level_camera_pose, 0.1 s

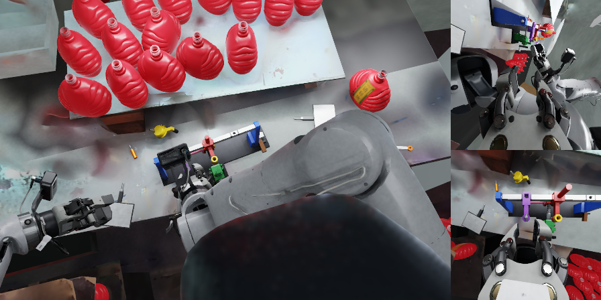R -90 880 229, -24 74 63, 93 -2 37, 29. L -267 812 143, 77 49 42, 35 -86 37, 29. Camera 1042, 0 95 32, 100 0 0
R477720307476574563593498537029 L433703286577549542535414537029

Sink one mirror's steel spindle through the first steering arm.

R478714305476574563593499537030 L433705289575555537543417536028
